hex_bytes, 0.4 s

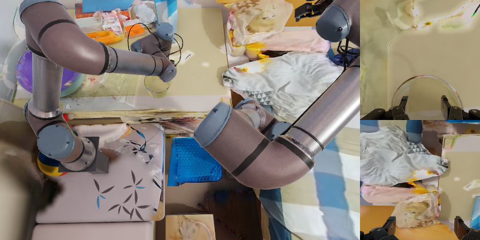R 451 605 609, 1 88 47, -100 1 -1, 87. L -105 1058 699, -16 99 4, 97 17 -15, 53. Camera 1217, 1 93 36, 100 -1 0

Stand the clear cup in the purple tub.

80080080080080080000C73C9508187E880E861672
